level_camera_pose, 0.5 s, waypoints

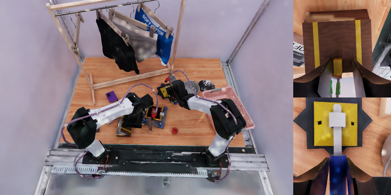R 162 908 555, -21 67 71, 92 -11 38, 26. L -119 858 341, -13 99 -2, -7 -2 -100, 33. Camera 956, -1 86 51, 100 1 0
R540727389479567571592489538026 L470715335487599498493498400033

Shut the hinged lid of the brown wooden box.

R540727389479567571592488538000 L463722338500600502493502400032
